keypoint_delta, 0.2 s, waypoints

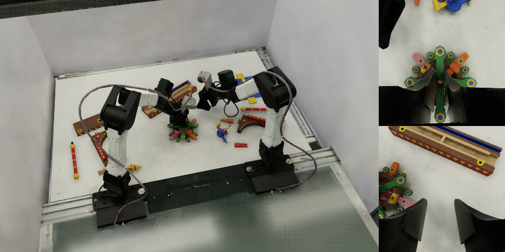R 51 1078 1002, -79 50 35, 41 0 91, 49. L -14 1090 884, 79 62 2, 1 1 -100, 14. Camera 1148, 0 78 62, 100 0 0

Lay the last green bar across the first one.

R500500500498500496502500504 L500502499500499514501499487
